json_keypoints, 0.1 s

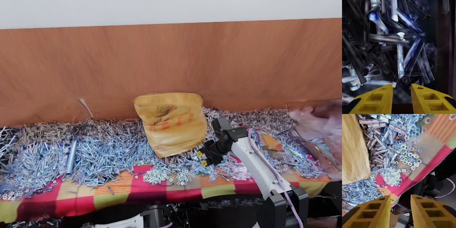R 314 -143 502, 7 44 -89, -82 -48 -30, 23. L 55 71 39, 8 -33 -94, -97 -22 0, 21. Camera -63 -19 1189, 69 3 -73, 6 -100 1
{"right": {"points": [305.8, -196.3, 609.7, 331.9, -132.7, 509.0, 296.4, -153.5, 495.9]}, "left": {"points": [46.1, 109.6, 151.8, 35.6, 66.0, 38.6, 75.1, 75.0, 38.7]}}

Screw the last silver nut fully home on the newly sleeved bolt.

{"right": {"points": [305.8, -196.3, 609.7, 332.0, -132.6, 509.1, 296.3, -153.5, 495.9]}, "left": {"points": [45.6, 110.7, 185.3, 34.6, 67.1, 72.1, 74.8, 76.3, 72.2]}}
